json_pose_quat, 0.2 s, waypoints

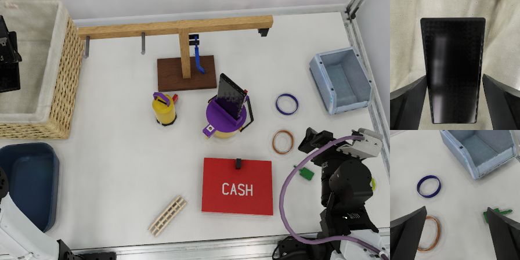R 272 -348 103, 92 -32 -24, -36 -92 -15, 80. L 494 447 208, 58 8 -81, 14 -99 0, 74. Camera 68 -4 811, 33 -1 -94, -7 -100 -1
{"right": {"position": [0.272, -0.348, 0.103], "rotation": [0.057, 0.762, -0.193, 0.615], "gripper": 0.080}, "left": {"position": [0.494, 0.447, 0.208], "rotation": [0.020, -0.950, -0.066, -0.306], "gripper": 0.074}}

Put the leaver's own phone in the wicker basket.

{"left": {"position": [0.503, 0.463, 0.229], "rotation": [0.034, -0.939, -0.084, -0.331], "gripper": 0.033}}
